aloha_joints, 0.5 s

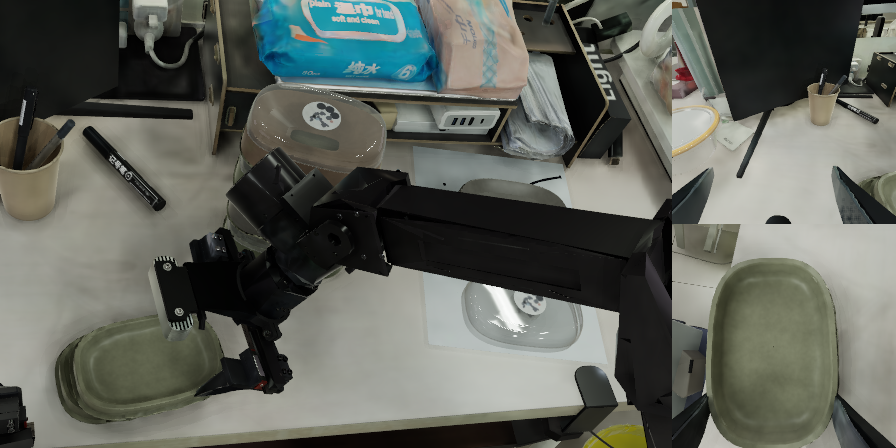R joints 44 125 95 -37 -25 -51, 304 99 45, -7 53 -84, 98 17 3, 82. L joints 1 2 1 -5 -6 2, 244 328 142, 98 12 -13, 12 -99 -4, 88. Camera -105 192 772, 59 -27 -76, -17 -96 21
[0.013, 0.027, 0.016, -0.084, -0.109, 0.040, 1.00, 0.769, 2.176, 1.651, -0.649, -0.429, -0.890, 0.93]

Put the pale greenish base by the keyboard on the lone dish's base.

[0.013, 0.027, 0.016, -0.084, -0.109, 0.040, 1.00, 0.775, 2.253, 1.763, -0.694, -0.423, -0.883, 0.81]
